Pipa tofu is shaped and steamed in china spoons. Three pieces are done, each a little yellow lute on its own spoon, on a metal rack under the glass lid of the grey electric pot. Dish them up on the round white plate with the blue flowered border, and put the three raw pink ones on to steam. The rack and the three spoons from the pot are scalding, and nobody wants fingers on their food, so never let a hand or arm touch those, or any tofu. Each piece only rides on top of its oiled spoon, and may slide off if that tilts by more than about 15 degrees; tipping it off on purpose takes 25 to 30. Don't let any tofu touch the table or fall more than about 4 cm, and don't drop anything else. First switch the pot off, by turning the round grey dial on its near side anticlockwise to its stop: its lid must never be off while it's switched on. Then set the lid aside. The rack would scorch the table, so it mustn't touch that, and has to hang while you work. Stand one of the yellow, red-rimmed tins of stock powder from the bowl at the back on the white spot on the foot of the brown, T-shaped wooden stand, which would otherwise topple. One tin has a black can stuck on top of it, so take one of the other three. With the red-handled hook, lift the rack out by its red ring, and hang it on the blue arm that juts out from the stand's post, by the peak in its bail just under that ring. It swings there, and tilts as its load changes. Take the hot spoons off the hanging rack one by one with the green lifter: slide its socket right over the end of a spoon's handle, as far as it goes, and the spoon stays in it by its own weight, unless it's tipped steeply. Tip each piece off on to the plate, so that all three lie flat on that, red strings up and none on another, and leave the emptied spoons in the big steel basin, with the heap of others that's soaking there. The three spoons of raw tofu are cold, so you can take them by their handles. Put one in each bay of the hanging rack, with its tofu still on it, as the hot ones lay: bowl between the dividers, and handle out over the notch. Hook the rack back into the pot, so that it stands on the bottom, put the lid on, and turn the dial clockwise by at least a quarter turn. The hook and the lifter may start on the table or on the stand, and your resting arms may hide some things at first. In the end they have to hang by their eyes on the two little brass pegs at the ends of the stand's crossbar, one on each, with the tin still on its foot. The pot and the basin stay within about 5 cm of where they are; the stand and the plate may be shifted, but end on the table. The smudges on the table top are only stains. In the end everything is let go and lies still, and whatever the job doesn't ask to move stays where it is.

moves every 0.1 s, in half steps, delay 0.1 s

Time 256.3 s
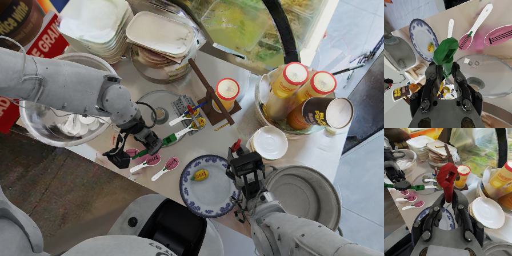C575 R530668283467530590594500534016e567572215 L473696286535585461427550546016e412575291

L520504514
L522504513
L523506515499500503490
L521506515
L521506515
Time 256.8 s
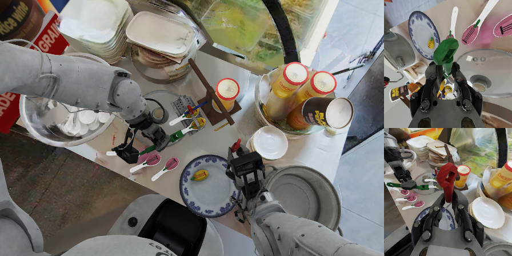C575 R530668283467530590594500534016e567572215 L478696289534585461427550546016e416577292

L512504510
L506502504499500496490
L503498501496500495490
L500498500496500495490
L500496500497498493490
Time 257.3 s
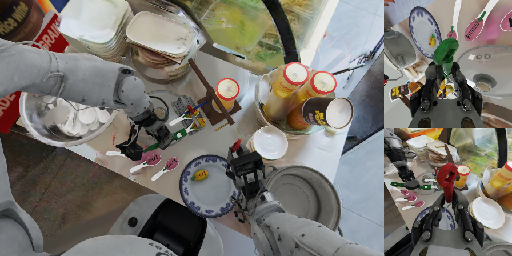C575 R530668283467530590594500534016e567572215 L480697291536584459428553546016e418579293

L497496499497498493490
L497498499498500494490
L497498499498500494490
L497496499495500493490
L497496499495500493490
